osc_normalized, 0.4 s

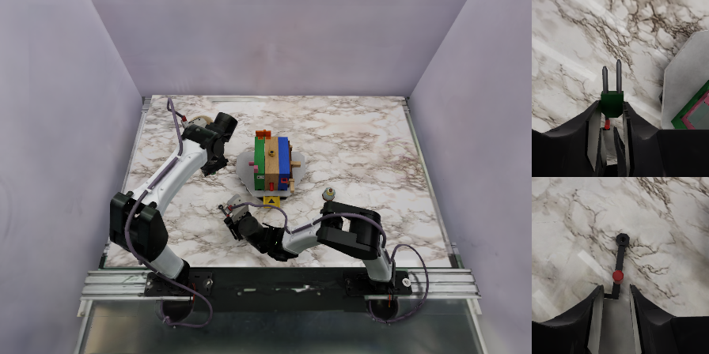R 202 153 27, 66 66 -36, 71 -71 1, 27. L 320 210 159, 42 28 -86, 55 -83 0, 21. Camera -162 46 951, 50 -1 -87, -1 -100 1

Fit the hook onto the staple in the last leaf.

[0.045, 0.034, 0.012, -0.005, -0.004, -0.143, 0.35, 0.000, 0.000, 0.000, 0.000, 0.000, 0.000, 1.00]
